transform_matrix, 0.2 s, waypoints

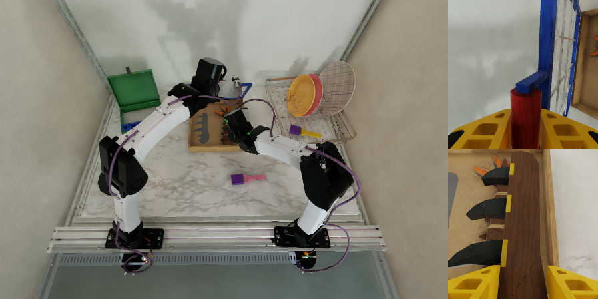R 402 -82 125, 71 2 -71, 4 -100 1, 34. L 486 6 307, 84 -23 -48, -50 -2 -86, 18. Camera -116 -2 854, 51 -2 -86, -1 -100 2
right matrix: 0.705 0.038 0.709 0.402 0.031 -0.999 0.023 -0.082 0.709 0.006 -0.705 0.125; gripper: 0.034
left matrix: -0.191 -0.503 0.843 0.486 -0.972 -0.024 -0.234 0.006 0.138 -0.864 -0.484 0.307; gripper: 0.018

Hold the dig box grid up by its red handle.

right matrix: 0.715 0.019 0.698 0.443 0.025 -1.000 0.001 -0.028 0.698 0.017 -0.716 0.101; gripper: 0.000
left matrix: -0.209 -0.354 0.912 0.533 -0.970 -0.041 -0.238 0.008 0.121 -0.934 -0.335 0.340; gripper: 0.012
